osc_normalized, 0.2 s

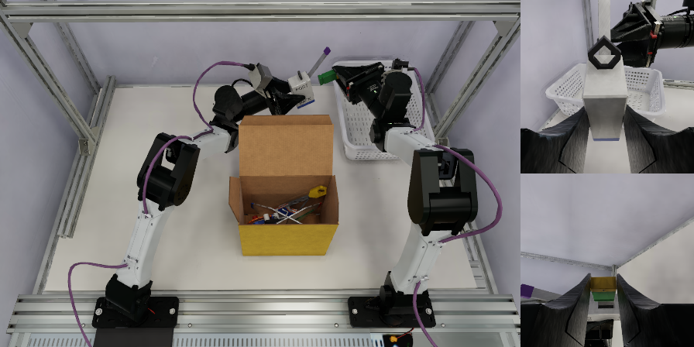R 557 -199 264, 93 37 -2, 9 -26 -96, 28. L 521 -93 232, 30 -91 28, -95 -32 -2, 34. Camera -167 1 954, 51 1 -86, 0 -100 -1

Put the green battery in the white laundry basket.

[0.005, -0.149, -0.040, -0.201, 0.083, 0.029, 0.60, -0.001, 0.000, 0.003, 0.000, 0.000, 0.000, 1.00]
